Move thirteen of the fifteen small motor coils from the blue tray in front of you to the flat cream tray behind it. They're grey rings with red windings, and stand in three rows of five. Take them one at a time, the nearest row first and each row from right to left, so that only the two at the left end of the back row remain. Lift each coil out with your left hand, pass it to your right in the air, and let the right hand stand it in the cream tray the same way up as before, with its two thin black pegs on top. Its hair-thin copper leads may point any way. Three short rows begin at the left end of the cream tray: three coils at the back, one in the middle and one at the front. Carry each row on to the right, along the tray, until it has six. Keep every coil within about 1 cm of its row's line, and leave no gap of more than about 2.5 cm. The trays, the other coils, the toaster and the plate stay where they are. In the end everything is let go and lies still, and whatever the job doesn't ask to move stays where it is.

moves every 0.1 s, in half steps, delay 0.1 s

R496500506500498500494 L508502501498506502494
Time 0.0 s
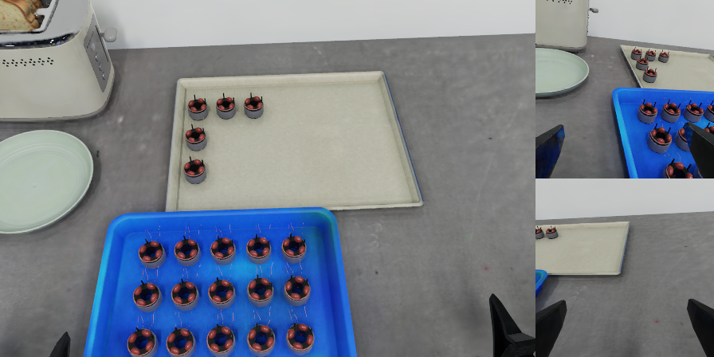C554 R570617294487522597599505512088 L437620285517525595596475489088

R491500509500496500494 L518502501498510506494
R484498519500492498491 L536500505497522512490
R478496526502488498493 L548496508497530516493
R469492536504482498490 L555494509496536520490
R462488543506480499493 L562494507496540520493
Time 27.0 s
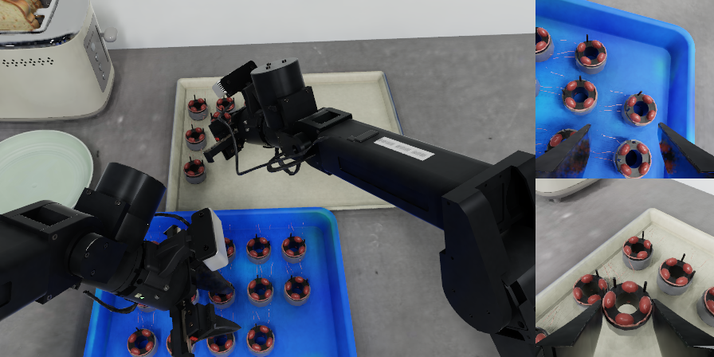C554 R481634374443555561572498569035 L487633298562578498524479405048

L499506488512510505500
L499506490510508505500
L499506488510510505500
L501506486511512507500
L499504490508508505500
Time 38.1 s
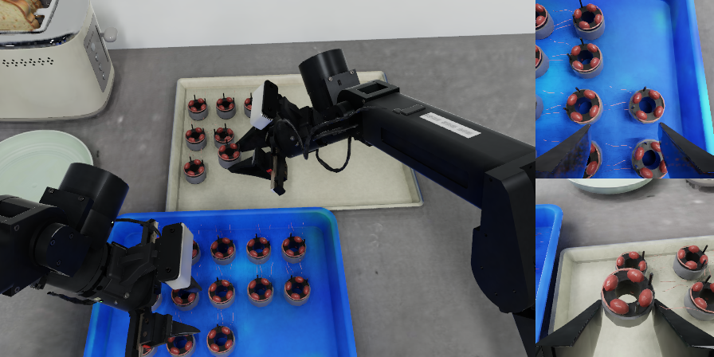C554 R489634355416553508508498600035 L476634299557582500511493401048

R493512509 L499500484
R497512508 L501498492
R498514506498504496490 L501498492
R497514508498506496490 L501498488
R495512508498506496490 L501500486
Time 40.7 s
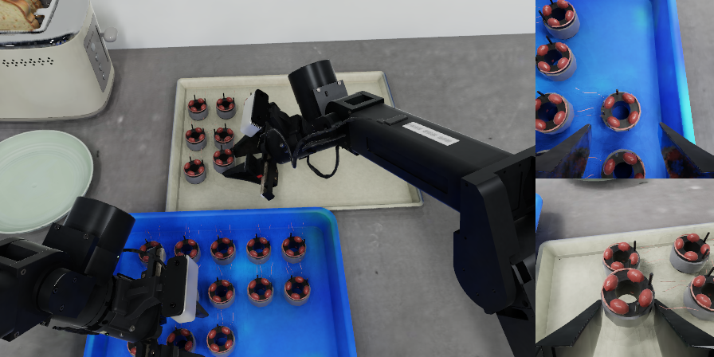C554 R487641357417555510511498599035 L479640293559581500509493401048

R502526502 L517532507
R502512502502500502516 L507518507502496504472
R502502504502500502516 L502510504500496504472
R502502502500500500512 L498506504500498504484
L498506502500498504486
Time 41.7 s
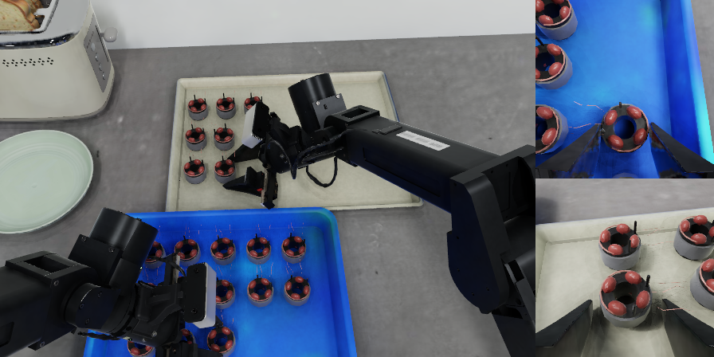C554 R487645357417554511511497599050 L482644294558581501511494401035

R504492498 L498486502
R508484499 L498468502
R516472497 L499444510
R518458496 L506424519
R516454497 L507428517
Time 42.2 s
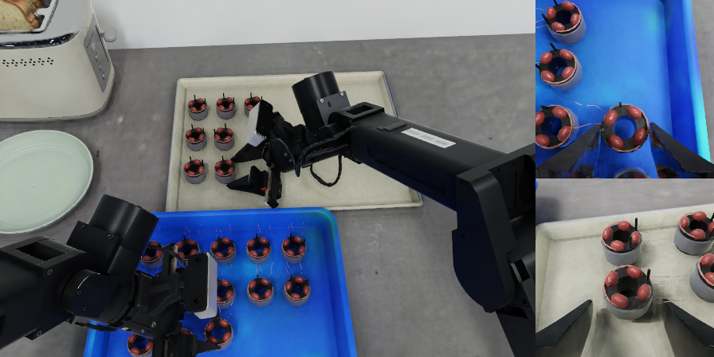C554 R489643357417555510511499599050 L482638296555583502512495401035

R521458490502496502500 L509454533496502496490
R528462478500494502500 L514474553496502496490
R532462475502492502500 L516484568499504494490
R519468484504494502500 L513488541499504494490
R520476478504494502500 L513488539499504494490
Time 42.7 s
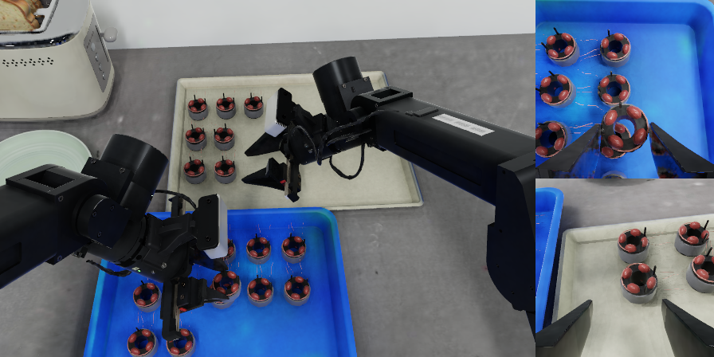C554 R495636354417555508509499600050 L484631309555584503512495401035

R527484468502494500500 L518486554499504494490
R531480464502492502500 L520486568499504492490
R522480478504494502500 L515488541497502492490
R518484479502494502500 L515488539497504492490
R520488474502494502500 L518486554497504494490
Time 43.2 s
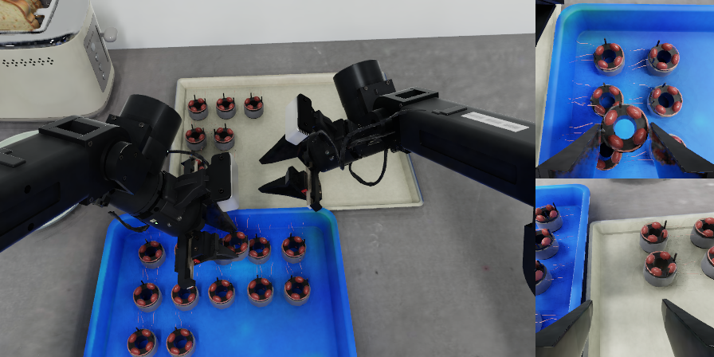C554 R501633347416555505505499600050 L487631322555584502512495401035

R522486472502494502500 L519488562499504492490
R514486481504496502500 L511490535497502494490
R509486485504496502500 L512490527497502494490
R509486487 L512488529497504494490
R511486487502496502500 L512490527497504492490
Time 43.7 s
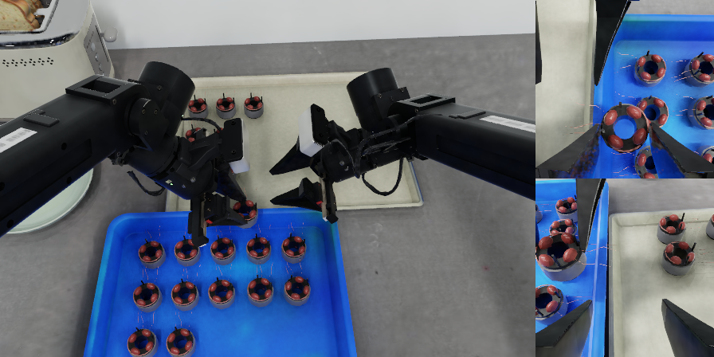C554 R505633342416555502502499600050 L489630334555584502512495401035

R509488489 L508492519497504494490
R507490489 L509492515497502494490
R503488492 L507490507499502492490
R502488494504496502500 L505492506497502492490
R504488494 L507490509497502494490
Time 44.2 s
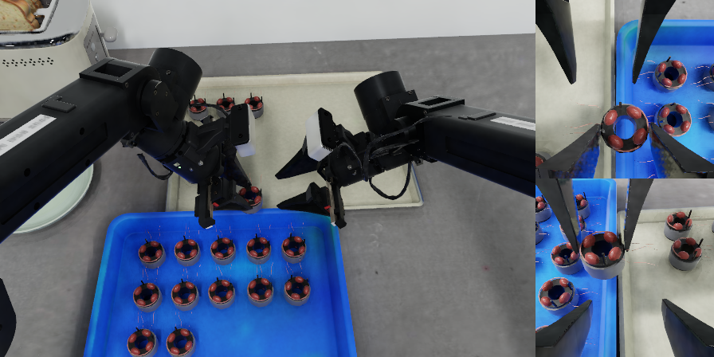C554 R507633340416555501500499600050 L490631339555584502511495401035

R507490493 L507492511497502494490
R505488492 L507492509499502494490
R502488494 L505492506499502494490
R500488496 L504492502499502494490
R500488498 L504492498497504494490
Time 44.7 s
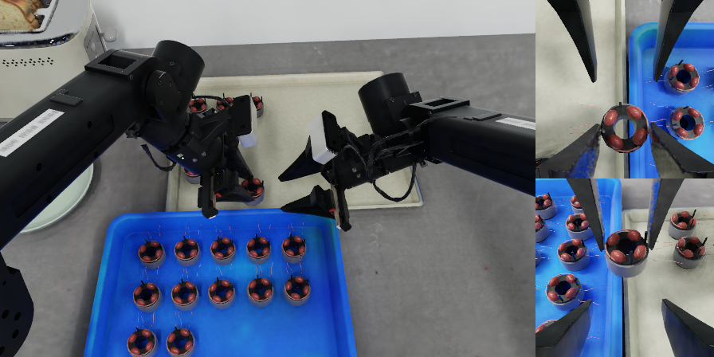C554 R509632339416555500499498600050 L491630342555584502511495401035

R498488500 L504492496497504494490
R498488500 L504494494499502494490
R498488500 L504492494499502492490
R500492500 L504490498499502492490
L504484498500502494490
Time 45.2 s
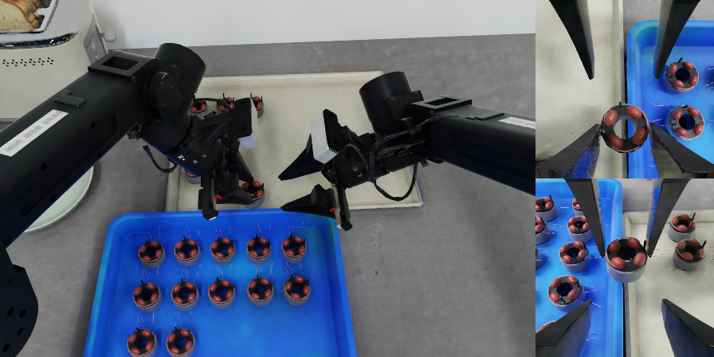C554 R509631339416554501499498600050 L491631342555583500511493401035

L502492498
L500496498
hold
hold
hold
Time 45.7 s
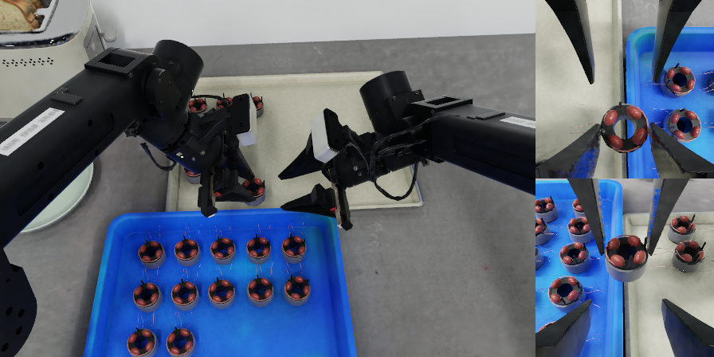C554 R509631339416554501499497600050 L492630342557582500510493401035

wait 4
R488502499
R474506498
R460508497
R456510498
R466512501
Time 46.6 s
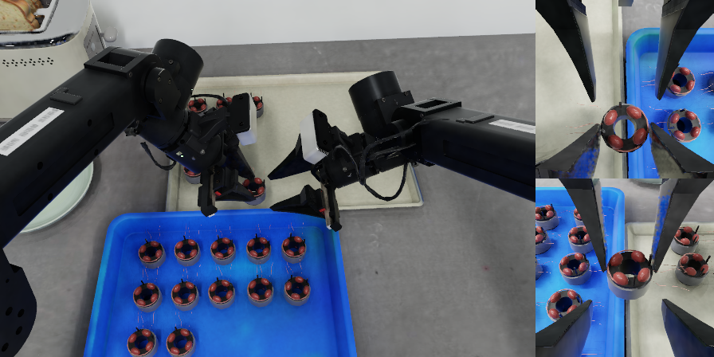C554 R504631338415553500498497600050 L492630342557582500510493401035

R474510504
R486510505498502496470
R494510503498502496470
R500512502498502496482
R500512500498502496486
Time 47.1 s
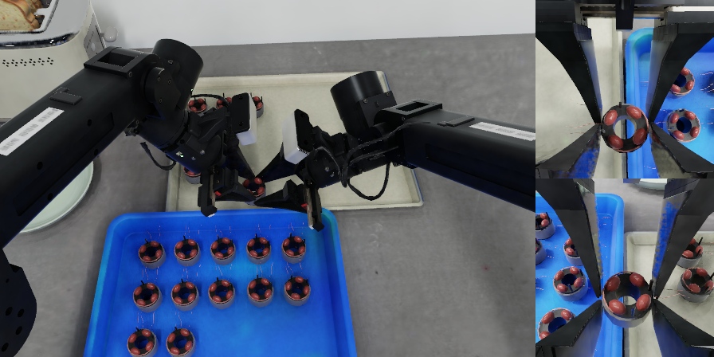C554 R499631338415553500498496600035 L492630342557582500510493401035

R500512500498502496486
R500512500498502496486
R500510500
R500510500
R502510500 L500500500500500500514
R502508500 L500500500500500498514
R502506500 L502500500500500498510
R496488500500498506490 L500504498
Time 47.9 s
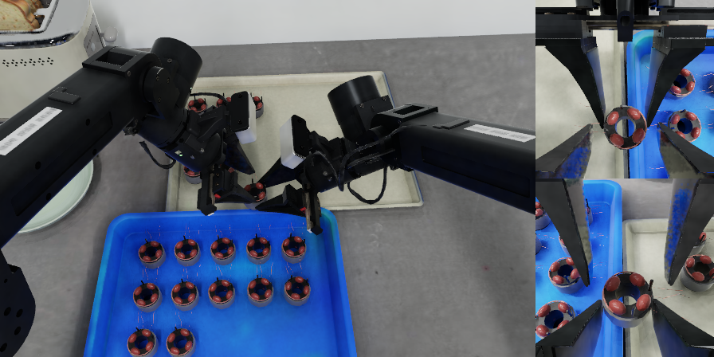C554 R500634338417556501500498600035 L492629343558582501510494401047

R494484501501498506490 L498506498
R496484500501498506490 L496506498
R498488500 L496506498
R498492500 L498504498
R500494500
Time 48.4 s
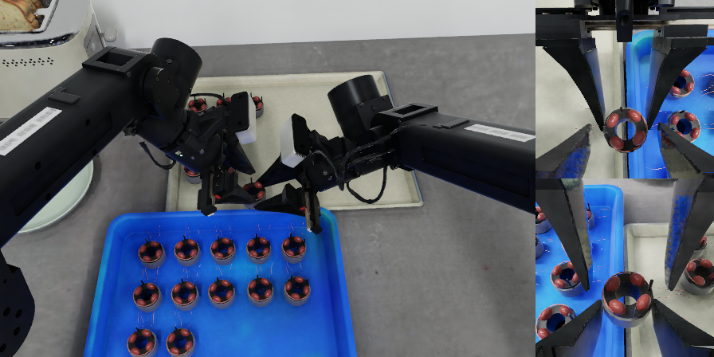C554 R499633338416555500499498600035 L492629342558582500509494401047

R516496503 L488498499
R532496507 L478494496
R533500533500504500490 L466492477
R523504556500510500490 L459492460
R507508557500520500490 L462494449
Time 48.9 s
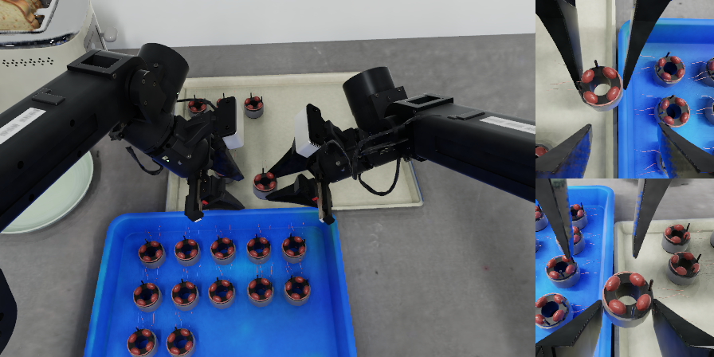C554 R504631343416554503501497600035 L487629339557582499510491401047

R496514546496528498490 L467500443
R493512538498526498490 L478500456
R491510539500528498490 L480500456506500499500
R490512543498532496490 L474504446
R493510540500528496490 L478502456
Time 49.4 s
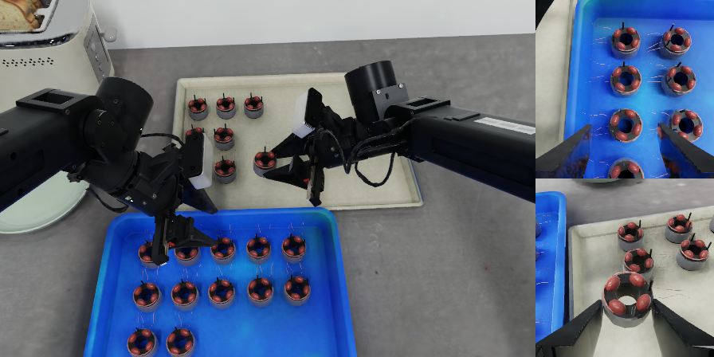C554 R503632352417553518520498598035 L479631325557582499511492401047

R493508542500530498490 L475502458
R492512546500534498490 L472506448
R495512540500530498490 L478502454
R493514540500530498490 L478502454
R494514546500534496490 L474504446
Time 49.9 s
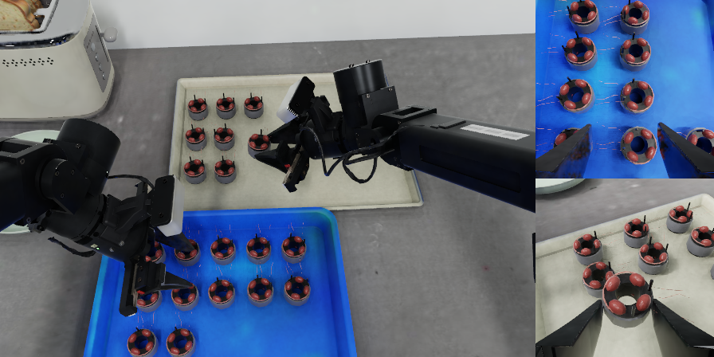C554 R500632360423553535540498592035 L472632312557583500511492401047

R495512542500530496490 L478502454
R495508542500530498490 L481500462
R497508542500530498490 L483500464
R497508540502528498490 L483500464
R500508526502520498490 L492498479
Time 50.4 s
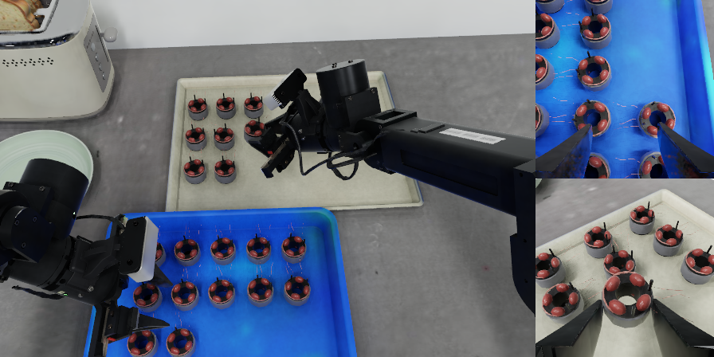C554 R497634367432554549558498581035 L466634301557582500511493401047

R500508524502518498490 L493498483
R500506524502516498490 L493498483
R500508524502516498490 L494498481
R500506520502514498490 L495498486
R501506518502514496490 L495498488
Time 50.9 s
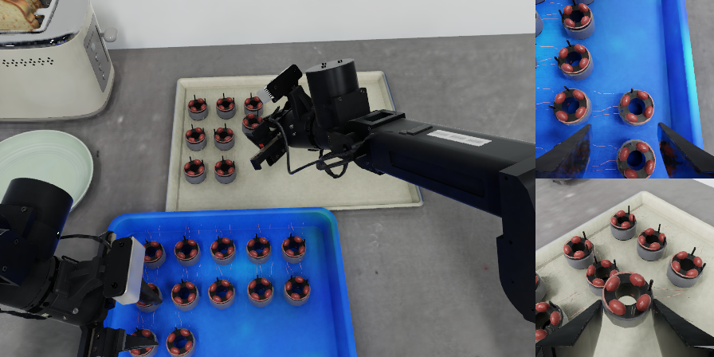C554 R496634371437554556566499575035 L464635296557582501511493401047

R501506518502512496490 L495498490
R501508518502512498490 L497496488
R503510516500512498490 L497496488
R505508512500510496490 L499496492
R503506508502508496490 L500496498
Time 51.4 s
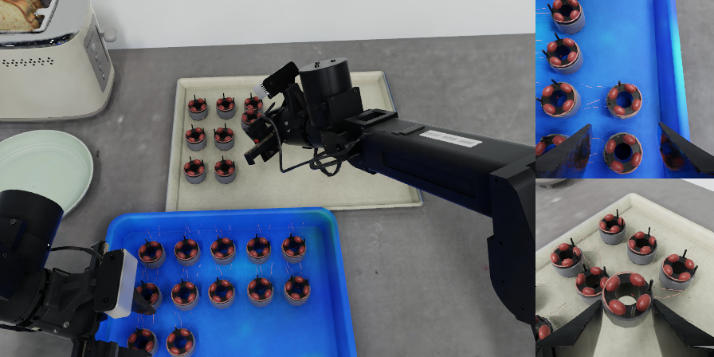C554 R495634373441555559570499571035 L463635293557582501511493401047

R503508506502506496490 L502496500
R503506506 L502496500
R503506508 L502496500
R501504506 L502496500
R500502504
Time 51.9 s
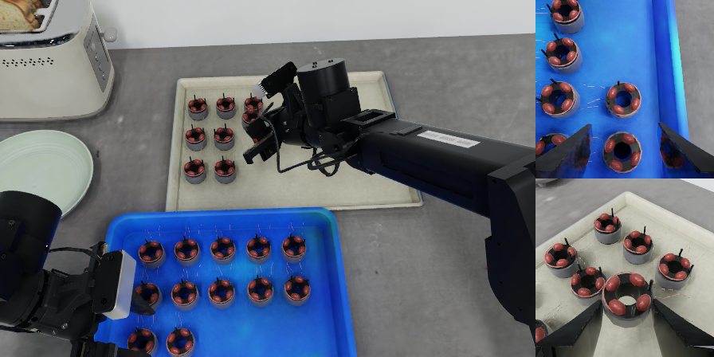C554 R495635374443555561572497570035 L462635293557582501511494401047

hold
hold
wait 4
R500514500 L510512501
R500526498 L522526500500498500500
R502538498 L530540502
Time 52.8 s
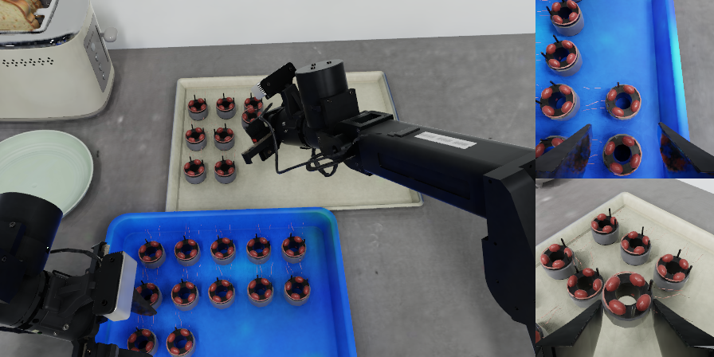C554 R495636374443555562572497569035 L464636293558582501510494401047

R502544498 L534548505
R500536498 L525540508
R500526498 L517532507
R500512500502500502516 L505518506500498502473
R500504500500500502516 L500510504500498502473
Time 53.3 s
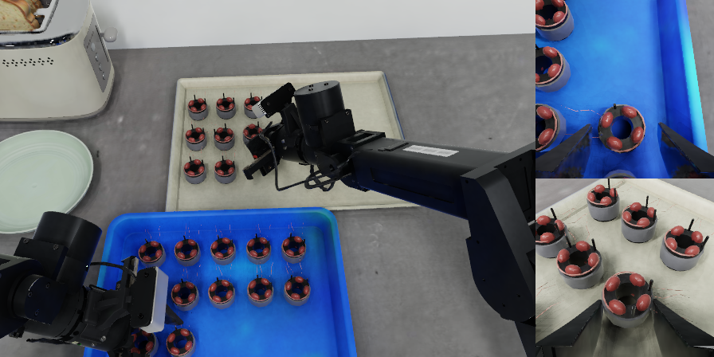C554 R495644374444555562572497569036 L470644293559581501510494401042

R502502500500500500512 L498506502500498502484
R502506496 L498506502500498502486
R502508496 L498504502500498502486
R502508496 L498504502500498502486
R502508496 L498506502
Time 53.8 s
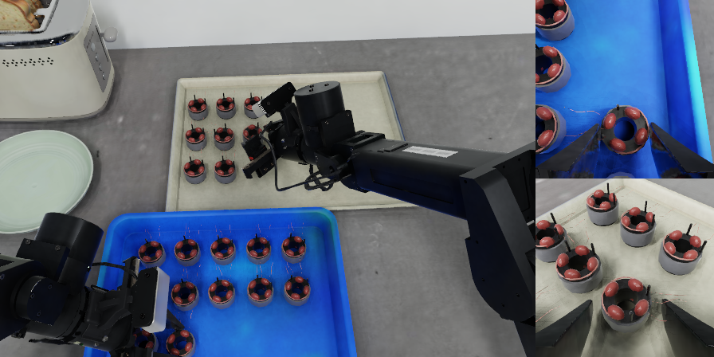C554 R495643374443554563572497569050 L470644293559581502511494401035

R502508496 L498504502
R502506498 L498504502
R506488495 L498492502
R511472491 L498478502
R518450479500492500500 L498450504
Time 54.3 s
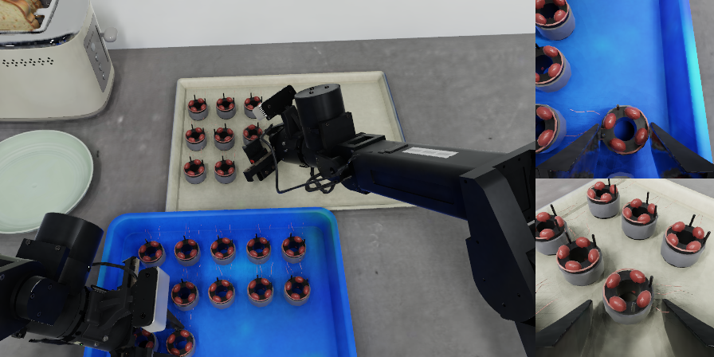C554 R496644373444555561572497569050 L470644293558581502511494401035

R520432472502486502500 L504424504
R519444463502476502500 L516432525
R513464459502470502500 L526450544
R509482465500472500500 L523470540
R507486464502472500500 L524482544
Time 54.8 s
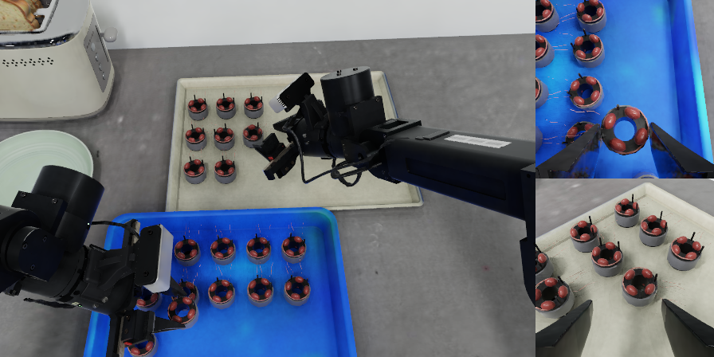C554 R500634366435555553562498578050 L472632300558582503512496401035

R507484458502470500500 L530490555
R507484462502472502500 L528494554
R507486460502472502500 L528492554
R508490456502470500500 L531492561498502500490
R505490458502472500500 L530492555
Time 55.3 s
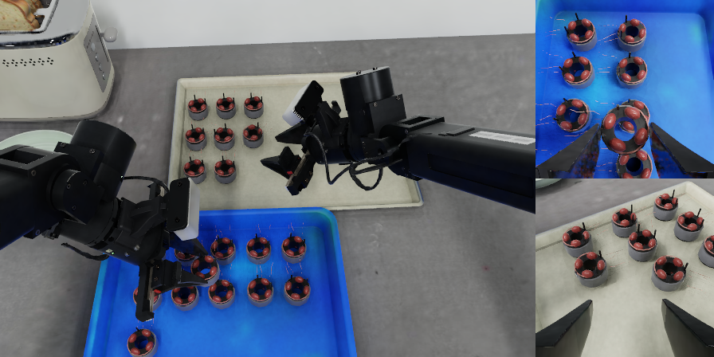C554 R503633358426555538544498590050 L478630314557582502512495401035

R507490458502470502500 L528494552
R508490454502468502500 L529494557
R509490459502472502500 L528494552
R507490458502472502500 L526494548
R507490460500472502500 L524494546
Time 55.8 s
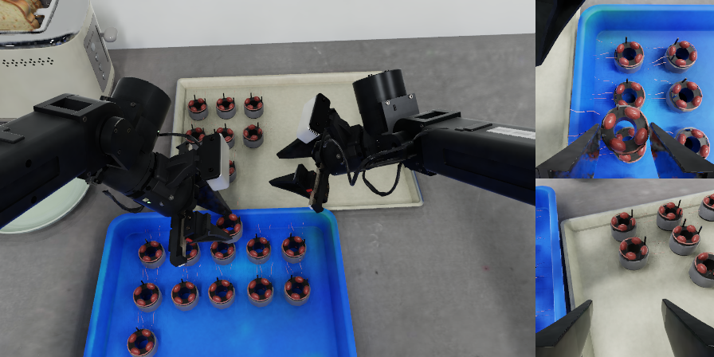C554 R506633349419555521524498597050 L485630328557582502511495401035

R507488462500474502500 L523496540
R504490474500484502500 L514498521
R502494478500486502500 L513498517
R502490480502486502500 L512496519
R504490480500486504500 L512496519
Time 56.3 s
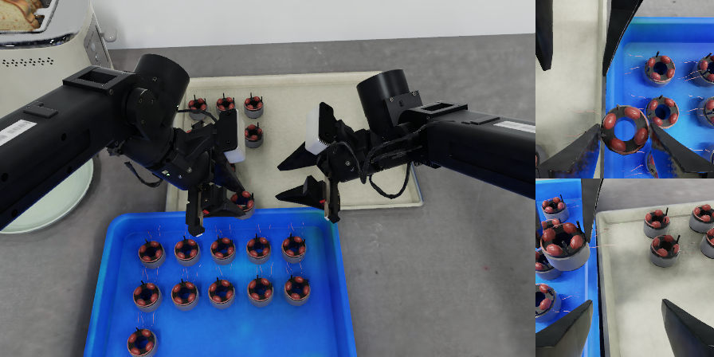C554 R507632343417555509509498600050 L488630337557582502511495401035

R503494482500490504500 L511498513
R503494484500490502500 L509498511
R501494484500490502500 L509498511
R501492484498490502500 L509496511
R503494486498492502500 L509498511
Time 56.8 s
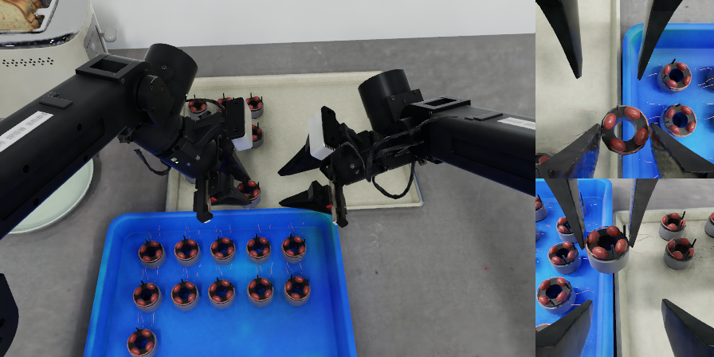C554 R508632341417555503502497600050 L490630341557582502511495401035

R503496488498494504500 L507498507
R501496492 L506498500
R500496494 L504498498
R500496496 L504498498
R500496496 L504498498
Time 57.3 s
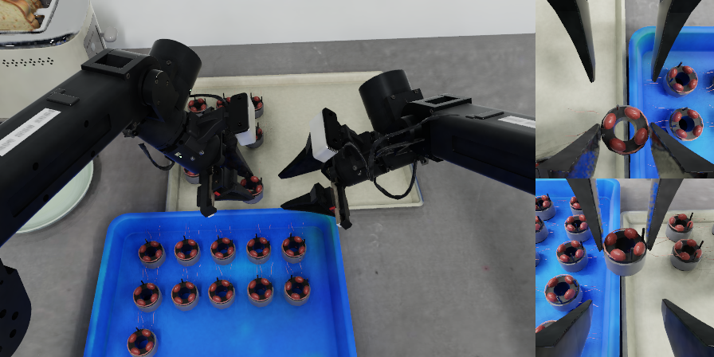C554 R509631340416555501499497600050 L491630343557582502511495401035

R500496496 L504498498
R500496498
hold
hold
hold
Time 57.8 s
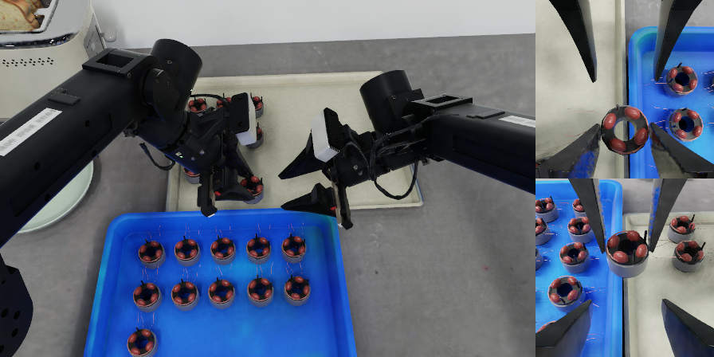C554 R509631339416554500499498600050 L491630342557582501511494401035

hold
hold
hold
hold
R486504499
R474506498
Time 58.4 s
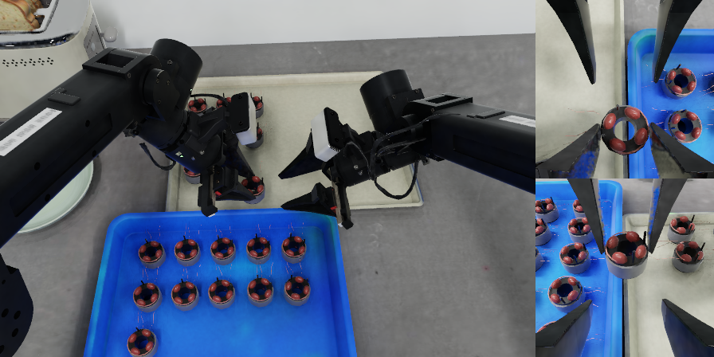C554 R509631339416554500499498600050 L491630342557582501511494401035

R460506499
R454506500
R462506503
R472504504
R486504505502504496470
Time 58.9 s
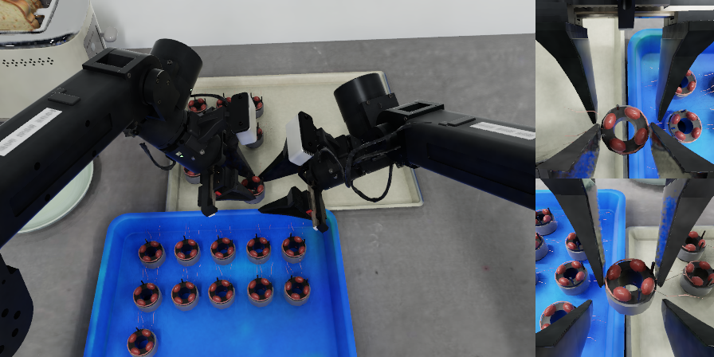C554 R500632338415553499497498600050 L492630342557582501511494401035

R496504504502504496470
R500504502500502498483
R500502502500502498486
R500502502500502498486
R500502502500502498486
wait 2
L498500500500502500514
